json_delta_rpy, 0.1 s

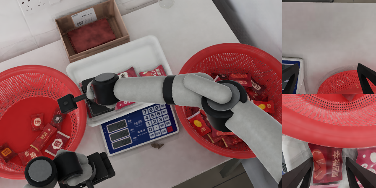R 510 84 103, 11 10 -99, 99 -6 11, 49. L 312 190 130, 1 2 -100, -2 100 2, 89. Camera 48 159 1181, 37 -17 -91, -42 -91 0

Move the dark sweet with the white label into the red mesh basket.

{"right": {"grip": 0.56}}
